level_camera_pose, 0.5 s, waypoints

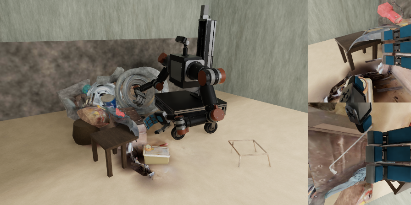R -168 793 2042, -46 88 -12, 18 23 96, 0, tips -99 -75 129, -81 -83 113, -51 -88 92, -27 -104 89. L -14 774 1471, -71 43 -56, -68 -19 71, 73, tips -101 55 141, -118 146 144, -88 158 142, -59 170 138. Camera 1035, 0 34 94, 100 0 0
R458698761454588488518523596000t500500500i500500500m500500500r500500500 L496693618429543444432481571073t500500500i500500500m500500500r500500500

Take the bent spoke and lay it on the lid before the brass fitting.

R453686751420558485487508599000t501500500 L495673629429538441431479569069t500502499i504493499m503495499r503494498
